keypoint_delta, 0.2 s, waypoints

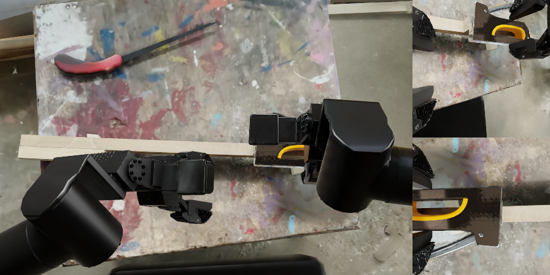R 196 924 158, 1 100 0, 5 0 100, 57. L 5 876 82, 57 82 -2, -4 0 -100, 48. Camera 1018, 0 98 20, 100 0 0

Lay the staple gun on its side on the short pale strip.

R500501500499500486500500516 L500500500500500495500500504
